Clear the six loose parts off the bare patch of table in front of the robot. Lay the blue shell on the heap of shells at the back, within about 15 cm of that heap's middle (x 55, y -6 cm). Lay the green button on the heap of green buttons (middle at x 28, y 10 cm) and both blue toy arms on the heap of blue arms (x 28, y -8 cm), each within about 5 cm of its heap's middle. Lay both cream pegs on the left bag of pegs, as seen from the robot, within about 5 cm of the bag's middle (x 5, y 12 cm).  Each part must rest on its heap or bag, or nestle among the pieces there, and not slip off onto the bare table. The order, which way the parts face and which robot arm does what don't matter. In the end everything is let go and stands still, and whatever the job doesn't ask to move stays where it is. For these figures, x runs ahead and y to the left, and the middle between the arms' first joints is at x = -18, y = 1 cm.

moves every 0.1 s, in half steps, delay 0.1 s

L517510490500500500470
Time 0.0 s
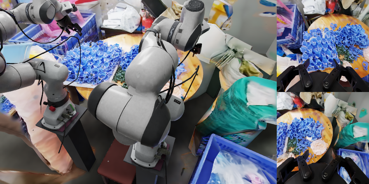C545 R559635452516587547594502465088e490592316 L392640515519588543593498464088e352592370

L532520480500500500470
L566538462498500500473
L596550444498502500482
L623562429496502500492
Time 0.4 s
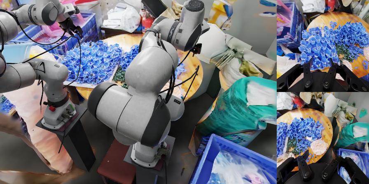C545 R559635452516587547594502465088e490592316 L396643513517590541593499464062e352592370

L636570420494504501500
L641574417492504503500
L643578417490506503500
L644580419487506506500
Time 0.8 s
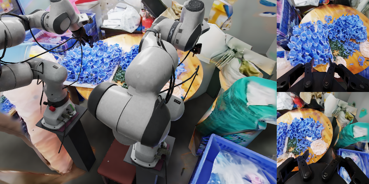C545 R559635452516587547594502465088e490592316 L415654500516592536592500461058e349592371

L646582421483506506500
L650584422481508508500
L654584422477508509500
L660582421475510509500
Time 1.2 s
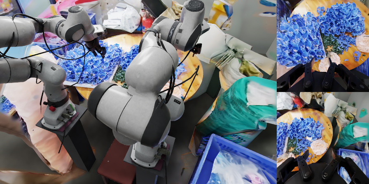C545 R559635452516587547594502465088e490592316 L436668486512595528590502456058e350583381

L666580420473510509500
L668582418473508509500
L671584416471508509500
L671586414473508507500
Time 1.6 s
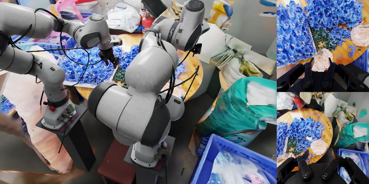C545 R559635452516587547594502465088e490592316 L454678476507598520587503452058e361573394

L671588416473506507500
L666592424477506507500
L665594428479504507500
L661602429478504505500
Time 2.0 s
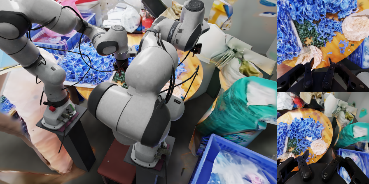C545 R559635452516587547594502465088e490592316 L474690462502599510585504447058e379566414

L661610427478502503500
L645616435480500500500
L630622443482498498500
L599612454486496498500
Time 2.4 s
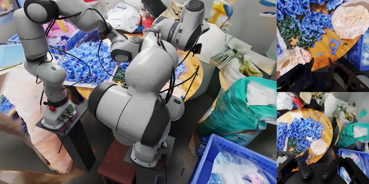C545 R559635452516587547594502465088e490592316 L493705453499600505583504444058e397569440

L575600467492496497500
L552564484
L538530496
L529504503
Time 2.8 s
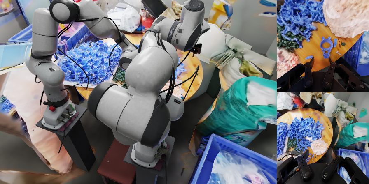C545 R559635452516587547594502465088e490592316 L501720447498600498584501445058e410579455

L525492507504498496500
L521490508505500495500
L517492506505500495500
L513494505
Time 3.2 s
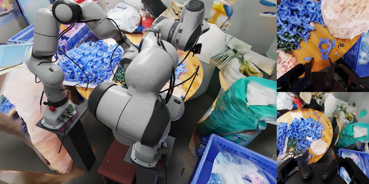C545 R559635452516587547594502465088e490592316 L503720448499600498584500445058e412580456

L506496503
L502496502
L498498504
L498498502
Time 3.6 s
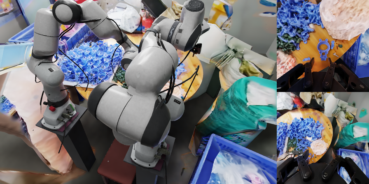C545 R559635452516587547594502465088e490592316 L504720448500600500584500445058e412580456

L496498502
L496498500
L496498500
L496498500
L496498500
L496500498
L496500498
L496502498
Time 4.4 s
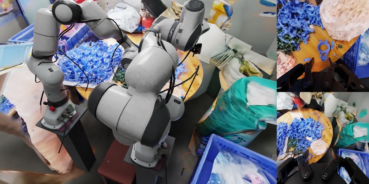C545 R559635452516587547594502465088e490592316 L504720448500600500584500445058e412580456

L496500498
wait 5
L510514501
L518528500
L520546500
L522562497
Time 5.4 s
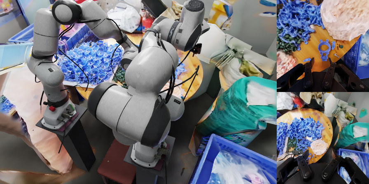C545 R559635452516587547594502465088e490592316 L504720449500600501584501445058e413580455

L522568495
L522568495
L522558497
L522550497
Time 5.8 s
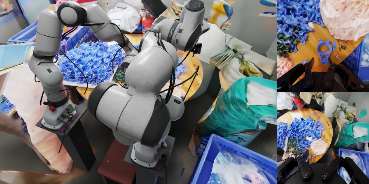C545 R559635452516587547594502465088e490592316 L504728448500600502584501445058e416583457

L522536497
L522524497
L520518498
L520514500
